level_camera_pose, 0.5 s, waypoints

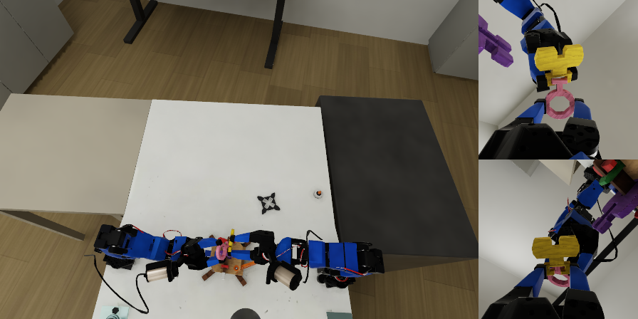R 4 615 98, -99 2 13, -8 62 -78, 28. L -35 605 85, 87 -49 -11, -22 -58 78, 33. Camera 824, 2 88 47, 100 -2 0
R501654275401502513492562422028 L491651271587451489478442578033

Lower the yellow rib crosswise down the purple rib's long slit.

R501653275401502512492562422000 L492650272593465488486437577000
